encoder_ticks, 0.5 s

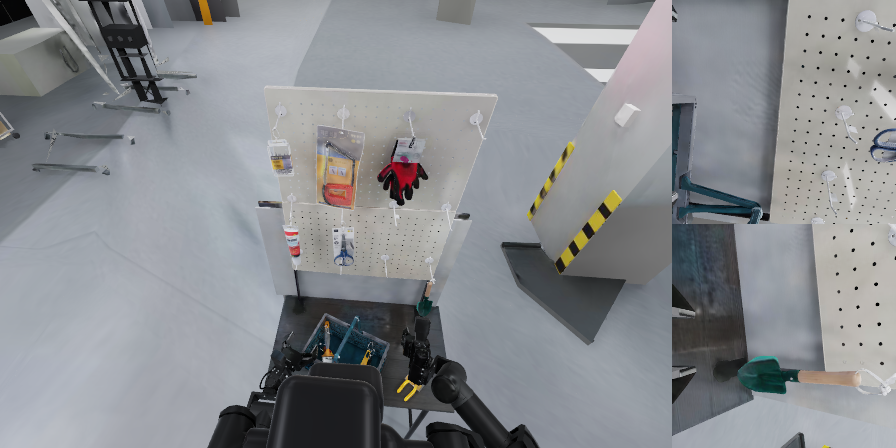R joints 4 -51 16 -133 -81 33 -63, 445 -249 290, 80 -9 -60, -13 -99 -2, 36. L joints 17 8 -6 -91 13 -18 -23, 450 145 202, 89 -45 3, -45 -89 12, 107. Camera -113 -1 1406, 70 4 -71, 6 -100 0
2089,1470,2230,533,1124,2420,1329,36,2246,2135,1983,1010,2193,1849,1788,107

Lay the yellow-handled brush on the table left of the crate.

2289,1317,2014,497,1138,2326,1496,37,2246,2135,1983,1010,2193,1849,1788,107
